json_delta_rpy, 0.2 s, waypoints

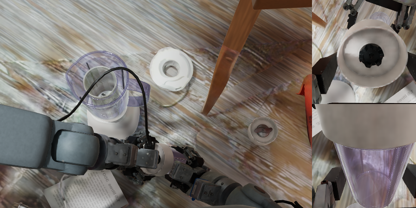R 270 -39 114, 50 51 -70, 86 -42 30, 68. L 262 -2 191, 4 -53 -85, -97 17 -15, 82. Camera 105 5 1218, 28 -2 -96, -6 -100 0

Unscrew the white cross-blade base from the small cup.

{"right": {"position": {"x": 0.0, "y": -0.1, "z": -0.1}, "grip": 0.57}, "left": {"position": {"x": 0.8, "y": -0.3, "z": -0.1}, "rotation": {"roll": 0.1, "pitch": 8.1, "yaw": 13.6}, "grip": 0.68}}
